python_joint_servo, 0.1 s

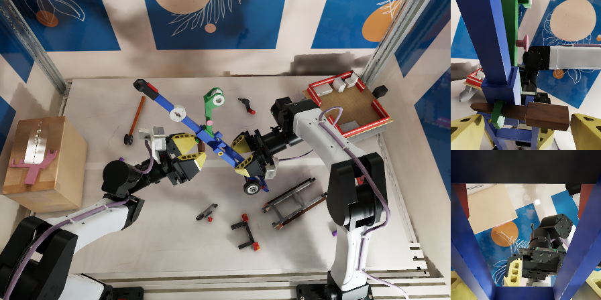R joints 15 121 98 -76 -72 103, 325 -47 182, -31 91 -29, -91 -19 36, 64. L joints -23 89 33 73 43 -37, 316 46 269, 38 -90 20, -87 -27 42, 64. Camera -37 -10 905, 48 -1 -88, -2 -100 0
right.servo_j([0.269, 2.107, 1.703, -1.319, -1.265, 1.802])
right.gripper.move(0.064)
left.servo_j([-0.401, 1.561, 0.584, 1.276, 0.756, -0.646])
left.gripper.move(0.064)

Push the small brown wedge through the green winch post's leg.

right.gripper.move(0.023)
left.servo_j([-0.398, 1.555, 0.587, 1.261, 0.767, -0.649])
left.gripper.move(0.060)
